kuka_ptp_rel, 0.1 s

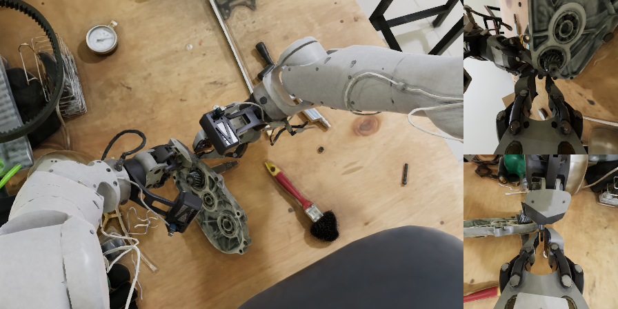R joints -5 -67 -43 -54 -40 -38 -39, 448 -35 70, -6 88 -48, 99 9 4, 9. L joints -17 -104 95 -74 34 39 41, 447 -2 87, 9 -76 -64, -23 61 -76, 14. Camera 194 28 1017, 23 -11 -97, -44 -90 0

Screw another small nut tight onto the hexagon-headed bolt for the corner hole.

R: PTP_REL {A1 -0.07, A2 -0.09, A3 -0.02, A4 0.15, A5 -0.06, A6 -0.07, A7 -0.16}
R: GRIP(0.0)
L: PTP_REL {A1 0.14, A2 2.76, A3 -3.33, A4 0.06, A5 -3.90, A6 -8.61, A7 0.99}
L: GRIP(12.9)
